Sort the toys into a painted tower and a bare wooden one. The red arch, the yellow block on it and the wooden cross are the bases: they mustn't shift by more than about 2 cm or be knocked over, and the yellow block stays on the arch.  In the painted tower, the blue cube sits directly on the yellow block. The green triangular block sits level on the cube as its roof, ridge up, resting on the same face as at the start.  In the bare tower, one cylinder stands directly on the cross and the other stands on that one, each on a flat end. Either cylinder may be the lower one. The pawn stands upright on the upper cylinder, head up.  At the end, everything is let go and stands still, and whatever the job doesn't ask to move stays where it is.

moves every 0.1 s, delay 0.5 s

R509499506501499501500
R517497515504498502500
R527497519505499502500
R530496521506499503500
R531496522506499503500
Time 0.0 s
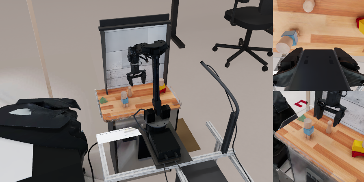C536 R502682516510598482406503466056

R531496522506498503500
R532497523507498502500
R532498522507499502500
R522499516505499502500
R519502514504499501500
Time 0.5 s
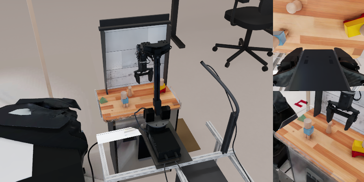C536 R514680522505599485407500464056

R517505514504498501500
R516507513504499501500
R513505512504499501500
R511503510504499501500
R507505508503499501500
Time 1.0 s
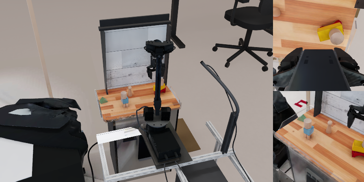C536 R527679529503600492408499461056

R502507506
R501508505
R501507505503499500500
R501508504503498500500
R501507504503498500500
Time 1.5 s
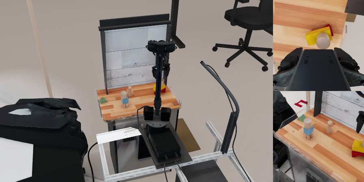C536 R533682533500600495408498460056

R501505502
R500502503
R500502503
R500501503
R499501503
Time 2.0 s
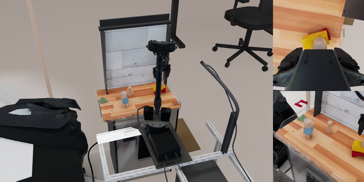C536 R533684534500600499409500459056

R500501502
hold
hold
hold
hold
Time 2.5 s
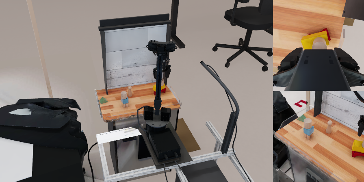C536 R533685534500600499409500459056

R500506501
R500512501
R499516499
R499516499
R499512499
R499508499
R499504500499500500462
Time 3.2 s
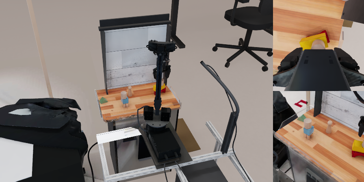C536 R533687535500600501409501459056

R499502499499500500462
R499501499499500500477
R499500500500500500490
R500500499500500500491
R500500499500500500491
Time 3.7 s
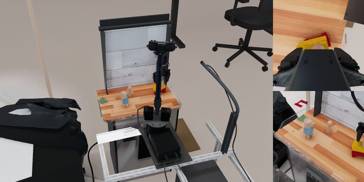C536 R533692536500600500409500459041

R496487501
R493475502
R484480493
R473487487
R472490485
R471497483
R470500482
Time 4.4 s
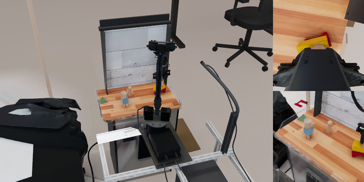C536 R533691534500600496409498459028

R468501481
R478499488
R482507491
R480517489
R479522486
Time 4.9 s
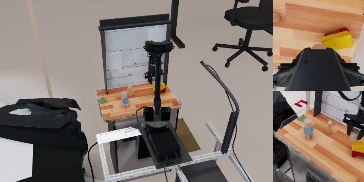C536 R520689527500600496408499460028

R485513492
R494514496
R498518499
R499519496
R499516496
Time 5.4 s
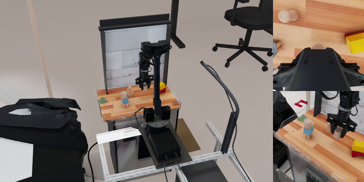C536 R510693522501600499408500460028

R499512498
R499508498
R499506499
R499507499
R499509498
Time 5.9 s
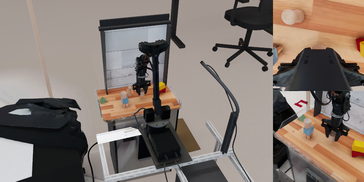C536 R508700521500600500409500459028

R499508498
R499505499
R500504499
R500504499
R500503498499501500519
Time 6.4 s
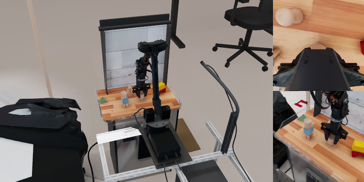C536 R507704520500600500409500459028

R499502499500500500519
R500501499500500500511
hold
hold
hold
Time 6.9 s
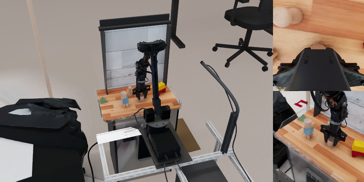C536 R507706520500600500409500459031

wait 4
R499488503
R498476507
R499461504500500500510
R499450504502500500510
R488449497503500501505
R477452491
R470468486
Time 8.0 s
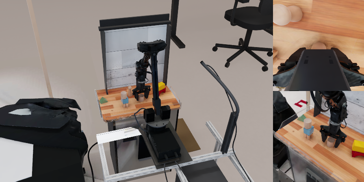C536 R508706519501600497409500459045

R468482485502498500500
R471489484
R482492489
R485497491
R485500491
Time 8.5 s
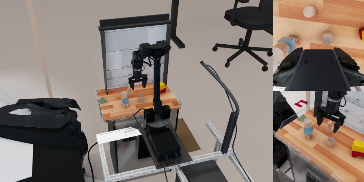C536 R501686516500600496408498462054

R485501492
R488501494
R491501495
R496503497
R499505499
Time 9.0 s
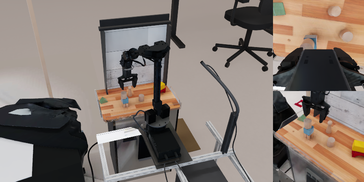C536 R489683510500600497408499461054

R500506500
R500505500
R500505500
R500505500
R500502500
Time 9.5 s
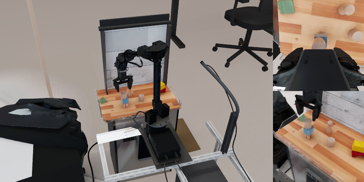C536 R485684508500600497408499460054

hold
hold
hold
R501506501
R501512501
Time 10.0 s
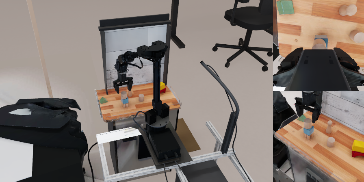C536 R485686508500600498408499460054

R502515500500500500500
R502514500
R503511500
R502508501
R501504501500499499463
R501501500500500499463
R500500500501500500478
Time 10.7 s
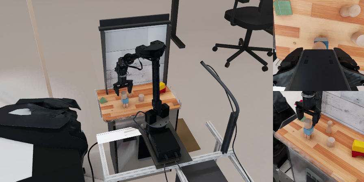C536 R485691508500600500408499460054

R501500500500500500490
R501500500500500500490
R501500500500500500490
R497487500
R495474501500501500490
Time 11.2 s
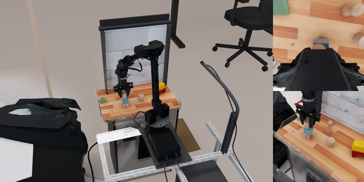C536 R485693508500600499408500460028

R488475489500506500490
R481479479502508501490
R480484474501506501490
R485502479501506501490
R489521482500508500490
R491528483500509499490
R494515490500504500490
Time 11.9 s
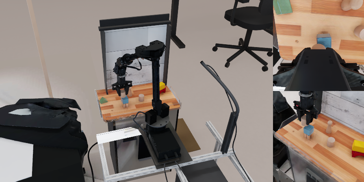C536 R483689505501600497405500468028

R499516495499502499490
R499519500500504500490
R501521498499505499490
R501517499500504499490
R500513500500503500490
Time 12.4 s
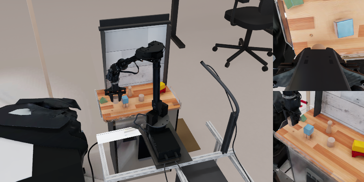C536 R476693495500600499402500482028

R501507500
R501506499
R500507499500502500490
R500508499
R500508499499502500490
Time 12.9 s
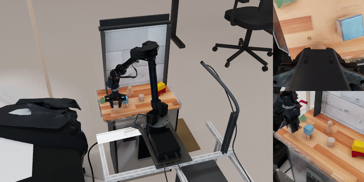C536 R476701495500600500401500489028

R500507499
R500505499
R500504500
R500502500500501500518
R500501500500501500518
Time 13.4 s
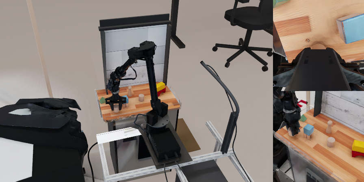C536 R476705495500600500400500491028

R500501500500500500512
hold
hold
hold
hold
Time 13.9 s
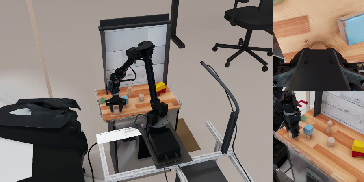C536 R476706495501600500400501492044

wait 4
R497488502
R496476504
R498462503500494500510
R498450504501489502510
R506458514502489502505
R514471522502490502500
R517482521500494501500
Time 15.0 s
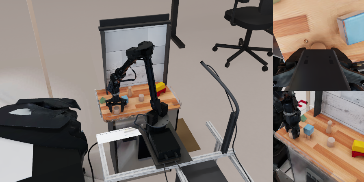C536 R477706494502600498400502492045

R515493519500496500500
R513502517501496500500
R512506514500497500500
R510505512500498500500
R507504511501498500500
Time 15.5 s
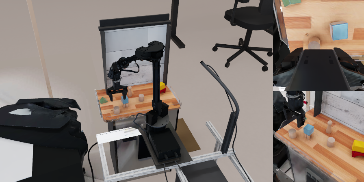C536 R480690500501600497404500473054

R504501508
R502502505
R502505504
R502506504500498500500
R503506504
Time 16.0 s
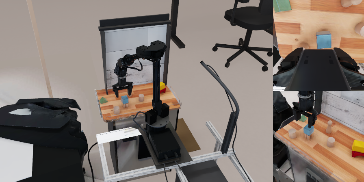C536 R485690505501600497405500467054

R503506503
R502504502
R501501502
hold
hold
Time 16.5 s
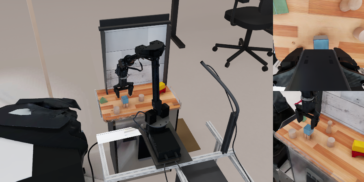C536 R486693507500600498406500465054

hold
hold
hold
hold
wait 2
R501506500500499501500
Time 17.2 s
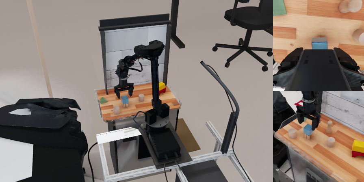C536 R486694508500600498406500465054

R501513501
R502515500500499499500
R501516498
R500511498
R501509498
R501505499500500500464
R501502497499500500464
R501500498499500500479
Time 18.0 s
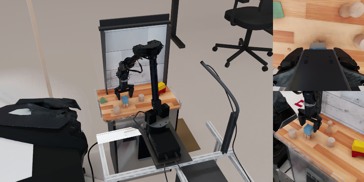C536 R486699509499600500407500464054

R500500498499500500490
R501501498499500500490
R500500499500500500490
R499488501500501500490
R498477503499502499490
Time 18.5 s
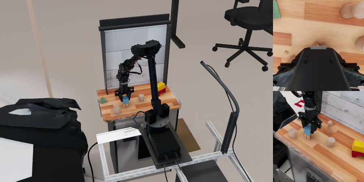C536 R486701509500600500407500463029

R503472505500509500490
R506469509502516501490
R515475512502519501490
R520482515502518501490
R525489516501519500490
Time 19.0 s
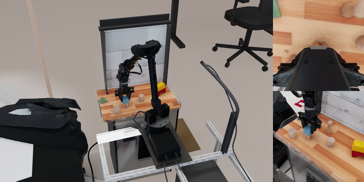C536 R487700508501600497407500463029

R526493517501519500490
R527495517501519500490
R528496517500519500490
R529497516500519499490
R528497516500519499490
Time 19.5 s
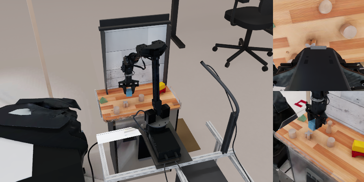C536 R494691513500600497400500495029

R527498516500518500490
R528499516499519500490
R528499515499520500490
R528499515500519499490
R528500515499519499490
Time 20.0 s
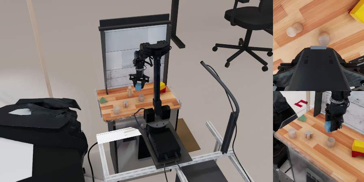C536 R505688521498600500403498525029

R525500513499517500490
R518499509500511500490
R515500507499509499490
R513499508499509499490
R513500508500508500490
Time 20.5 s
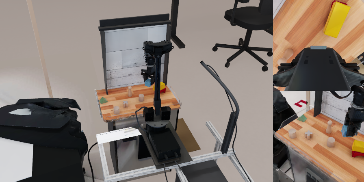C536 R520688529498600500419498559029

R512500506500508500490
R509500504499506500490
R506502504499504500490
R505504503500504499490
R505505503500504499490
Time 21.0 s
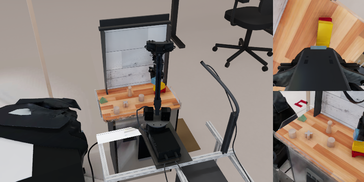C536 R527688533498600500431499572029

R505504503500504500490
R505503503
R503500503
R501499503
R501499502
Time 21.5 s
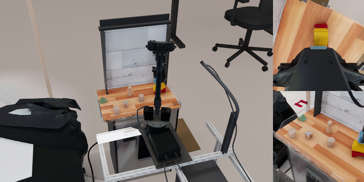C536 R529690534498600499437500578029

R501498502
R501499503
R500499502
hold
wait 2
R501503501
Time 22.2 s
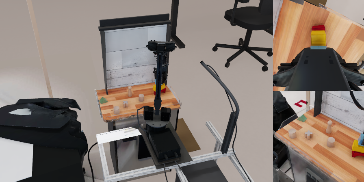C536 R531691535498600498439500579029

R501506501
R501507500
R500505499
R501503499500501500518
R501502498500501500518
R500501499500500500512
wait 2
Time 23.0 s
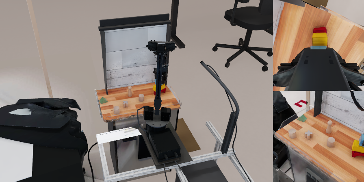C536 R531692536498600499439499579029

hold
hold
R500489500499499500500
R500477502500497500500
R498475501500489500509
